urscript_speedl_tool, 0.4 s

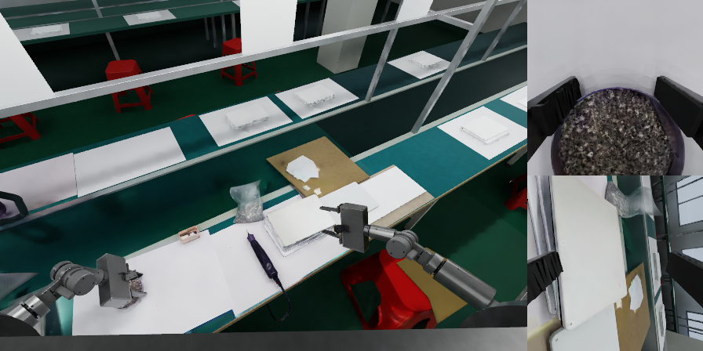R 262 862 526, -70 49 52, -16 -82 55, 96. L -443 996 316, 35 92 18, 46 0 -89, 71. Base. Camera 1017, 2 75 66, 100 -2 0

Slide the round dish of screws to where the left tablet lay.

speedl(in_tool([0.000, 0.000, 0.000, 0.00, 0.00, 0.00]), a=5) # right
rq_move(1) # right
speedl(in_tool([-0.029, -0.001, -0.021, 0.00, 0.01, -0.01]), a=5) # left
rq_move(70) # left
set_base([0.000, 0.000, 0.002])
